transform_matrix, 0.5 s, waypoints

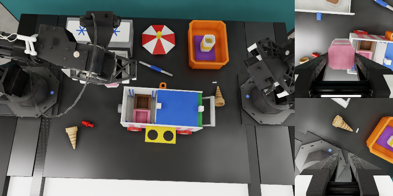R 0 -296 232, 0 17 -98, 86 50 9, 17. L -14 118 262, 26 4 -97, 4 -100 -3, 43. Camera -219 13 791, 26 0 -97, 3 -100 1
right matrix: -0.503 0.864 -0.002 0.000 0.851 0.495 0.174 -0.296 0.152 0.086 -0.985 0.232; gripper: 0.017
left matrix: 0.966 0.043 0.256 -0.014 0.034 -0.999 0.038 0.118 0.257 -0.028 -0.966 0.262; gripper: 0.043

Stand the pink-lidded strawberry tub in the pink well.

right matrix: -0.504 0.863 -0.003 0.000 0.850 0.497 0.173 -0.295 0.151 0.085 -0.985 0.232
left matrix: 0.965 -0.013 0.261 -0.083 -0.014 -1.000 0.001 0.047 0.261 -0.004 -0.965 0.250; gripper: 0.000
